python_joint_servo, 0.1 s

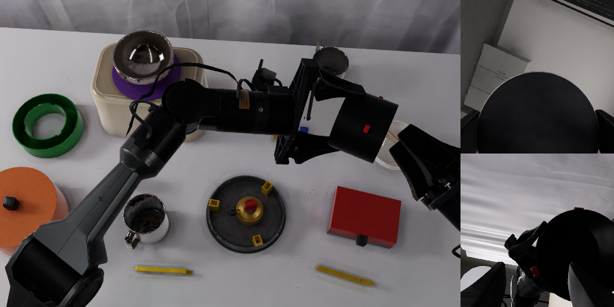R joints -28 60 -57 91 63 -8, 291 -196 444, 74 67 4, 15 -11 -98, 50. L joints -35 110 -111 -74 54 -36, 349 -126 402, 10 -98 -18, 40 -13 91, 86. Camera 5 6 981, 43 3 -90, 7 -100 0
right.servo_j([-0.497, 1.044, -0.991, 1.595, 1.102, -0.144])
right.gripper.move(0.050)
left.servo_j([-0.607, 1.914, -1.945, -1.300, 0.950, -0.631])
left.gripper.move(0.086)

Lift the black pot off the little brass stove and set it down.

right.servo_j([-0.416, 1.074, -1.027, 1.583, 1.013, -0.142])
right.gripper.move(0.049)
left.gripper.move(0.045)
